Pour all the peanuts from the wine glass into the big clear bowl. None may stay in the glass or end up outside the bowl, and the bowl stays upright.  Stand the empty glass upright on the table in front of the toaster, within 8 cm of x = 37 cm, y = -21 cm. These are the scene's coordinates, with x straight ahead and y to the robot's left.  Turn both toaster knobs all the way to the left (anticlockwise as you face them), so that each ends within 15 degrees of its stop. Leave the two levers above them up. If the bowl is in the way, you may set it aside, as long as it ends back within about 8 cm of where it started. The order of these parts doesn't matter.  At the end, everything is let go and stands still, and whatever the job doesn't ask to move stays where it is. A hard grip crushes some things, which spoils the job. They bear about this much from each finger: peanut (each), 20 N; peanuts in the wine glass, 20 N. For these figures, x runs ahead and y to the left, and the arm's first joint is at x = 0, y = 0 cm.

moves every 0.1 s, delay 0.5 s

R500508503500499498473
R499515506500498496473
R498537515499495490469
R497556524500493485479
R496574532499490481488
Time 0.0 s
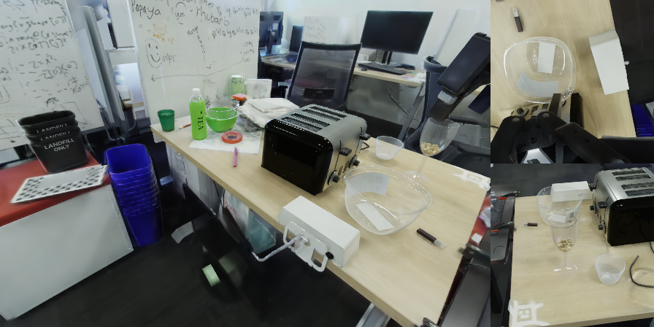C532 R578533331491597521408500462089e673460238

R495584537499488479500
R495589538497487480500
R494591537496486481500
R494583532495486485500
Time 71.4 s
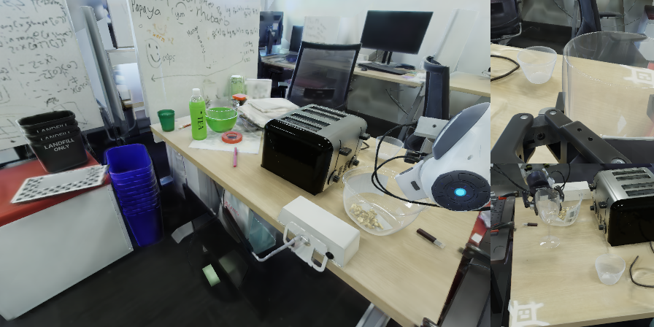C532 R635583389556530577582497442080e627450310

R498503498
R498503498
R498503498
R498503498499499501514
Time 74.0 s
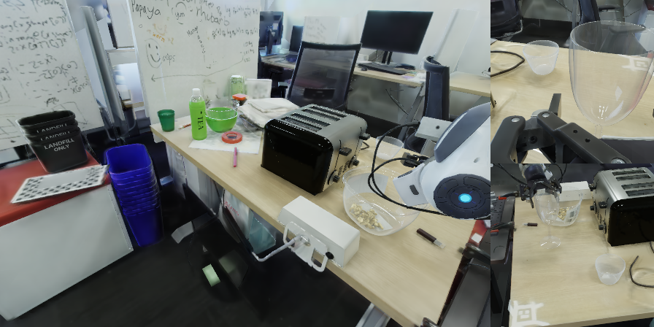C532 R628580380555532577581501441089e626447302

R501494491
R500498492
R499499492
R499500493
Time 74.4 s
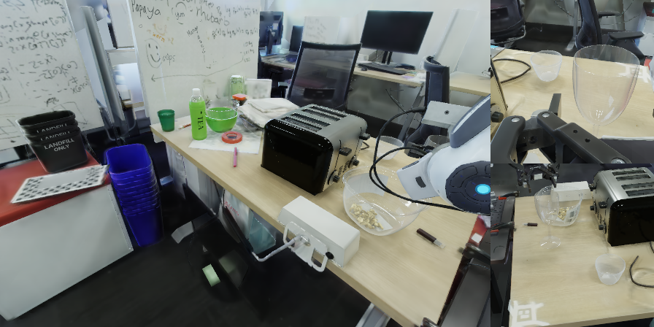C532 R623570374555531578581501442089e629444287

R498499494
R499498496
R500499498
hold
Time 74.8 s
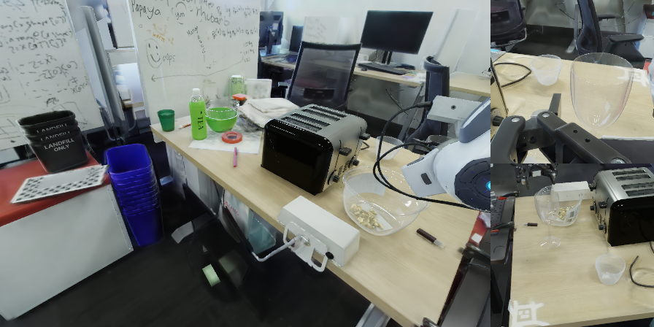C532 R624568373555530578581501442089e630443282

hold
hold
hold
hold
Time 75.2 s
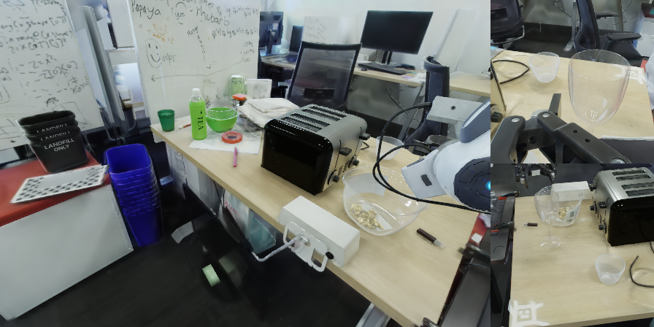C532 R623568372556531577581500441089e631443281

hold
hold
hold
hold
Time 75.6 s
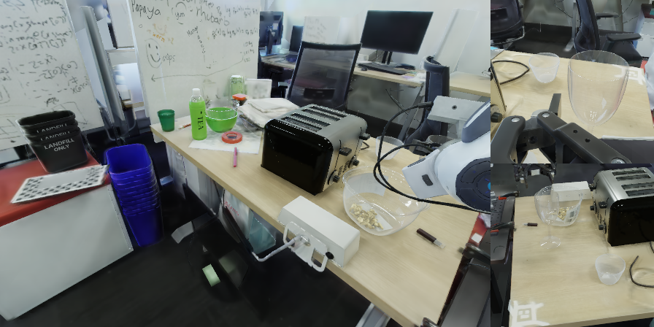C532 R623567371556531577581500442089e631443281

hold
hold
hold
hold
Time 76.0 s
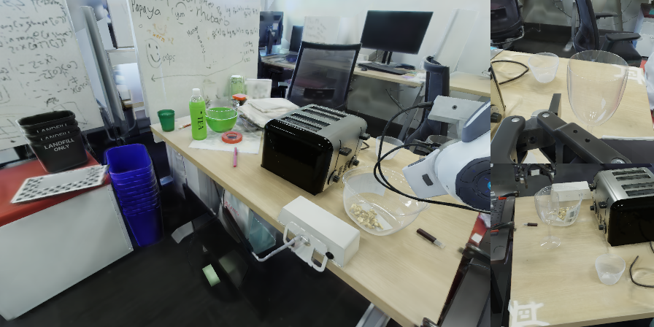C532 R624567371556531577581500441089e631443281

hold
hold
hold
hold
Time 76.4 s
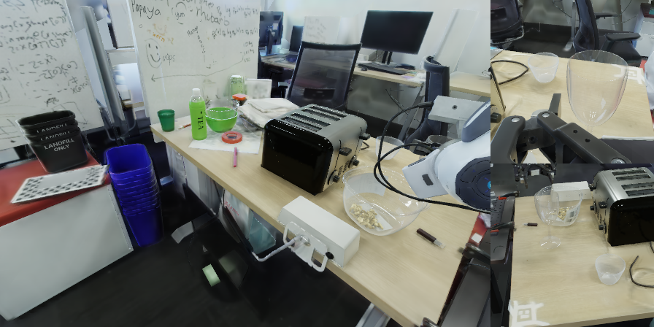C532 R624567371556531577581500441089e631443281

done
